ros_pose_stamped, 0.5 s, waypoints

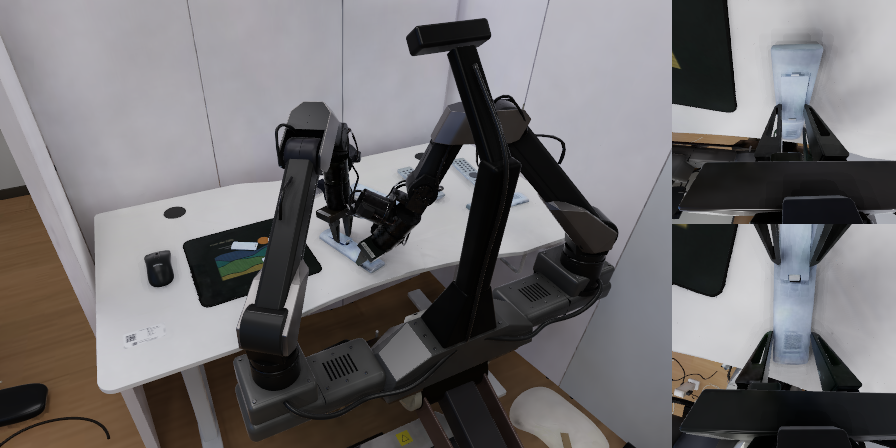R 242 38 18, 46 19 -87, 35 -94 -1, 49. L 322 68 36, -12 -5 -99, 34 -94 1, 27. Camera -472 418 694, 75 -31 -59, -39 -92 0
right_pose: {position: {x: 0.2424, y: 0.0375, z: 0.0180}, orientation: {x: -0.951, y: -0.171, z: -0.253, w: 0.052}}
right_gripper: {position: 0.0490}
left_pose: {position: {x: 0.3220, y: 0.0684, z: 0.0357}, orientation: {x: 0.983, y: 0.171, z: -0.062, w: 0.015}}
left_gripper: {position: 0.0271}

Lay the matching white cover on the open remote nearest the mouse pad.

right_pose: {position: {x: 0.2406, y: 0.0364, z: 0.0162}, orientation: {x: -0.952, y: -0.174, z: -0.247, w: 0.048}}
right_gripper: {position: 0.0361}
left_pose: {position: {x: 0.3226, y: 0.0685, z: 0.0294}, orientation: {x: 0.983, y: 0.172, z: -0.060, w: 0.016}}
left_gripper: {position: 0.0206}
